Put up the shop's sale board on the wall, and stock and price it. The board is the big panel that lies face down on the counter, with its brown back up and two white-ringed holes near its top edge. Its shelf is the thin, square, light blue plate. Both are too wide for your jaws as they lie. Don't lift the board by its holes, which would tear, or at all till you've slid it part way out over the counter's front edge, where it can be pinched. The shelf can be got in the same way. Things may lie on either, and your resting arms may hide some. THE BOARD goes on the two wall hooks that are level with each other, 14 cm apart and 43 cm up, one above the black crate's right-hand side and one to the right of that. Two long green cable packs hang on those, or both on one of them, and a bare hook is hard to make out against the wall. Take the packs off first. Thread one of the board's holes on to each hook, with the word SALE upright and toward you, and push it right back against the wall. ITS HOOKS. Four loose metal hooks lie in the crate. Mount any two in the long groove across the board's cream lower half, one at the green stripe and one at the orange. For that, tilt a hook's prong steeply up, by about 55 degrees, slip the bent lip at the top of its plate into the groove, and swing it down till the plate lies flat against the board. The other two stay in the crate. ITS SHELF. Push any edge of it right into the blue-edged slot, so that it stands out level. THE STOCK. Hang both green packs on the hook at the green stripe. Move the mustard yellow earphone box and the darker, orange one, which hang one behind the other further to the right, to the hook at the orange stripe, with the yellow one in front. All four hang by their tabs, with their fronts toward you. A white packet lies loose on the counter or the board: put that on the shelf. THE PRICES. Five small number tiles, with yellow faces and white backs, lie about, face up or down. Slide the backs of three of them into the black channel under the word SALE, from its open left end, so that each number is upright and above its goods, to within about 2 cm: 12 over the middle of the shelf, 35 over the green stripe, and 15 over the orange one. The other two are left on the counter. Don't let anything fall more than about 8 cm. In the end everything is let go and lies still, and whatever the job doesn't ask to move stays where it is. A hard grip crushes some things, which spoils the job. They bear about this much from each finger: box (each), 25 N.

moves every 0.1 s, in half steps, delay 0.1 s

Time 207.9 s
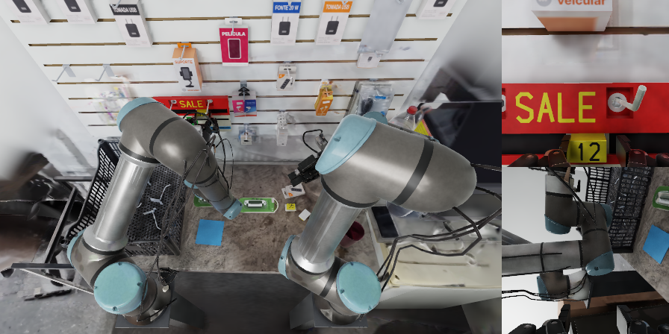C556 R526699367414531460528595513052 L445698448499500600600500501051

L539504502
L539504502
L531504501
L529504501
L527504502
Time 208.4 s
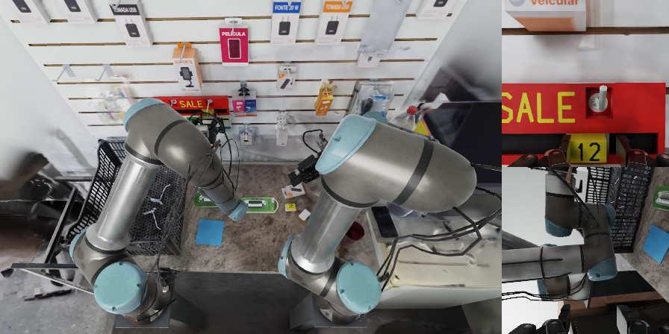C556 R526699367414531460528595513052 L451698448499500600600500501051

L527504502
L527504502
L522504500
L516504497
L507504493
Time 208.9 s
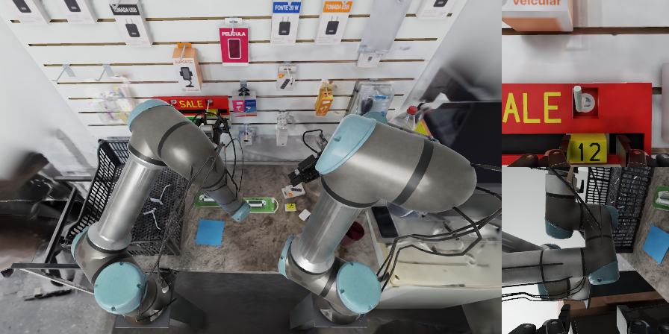C556 R526699367414531460528595513052 L455697448499500600600500501051

L500504490
L496504488
L496504488
L496504488
L498502490
